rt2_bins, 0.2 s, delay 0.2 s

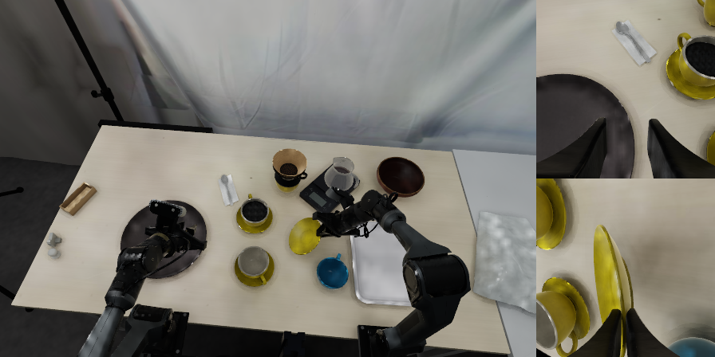R 290 -126 116, 0 52 -85, -4 -85 -52, 4. L 236 257 191, 72 -15 -67, -20 -98 0, 29. Camera -137 15 1023, 56 3 -83, 8 -100 2

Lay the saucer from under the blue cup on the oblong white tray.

0 119 83 129 129 129 102 255 128 128 128 128 128 128 179
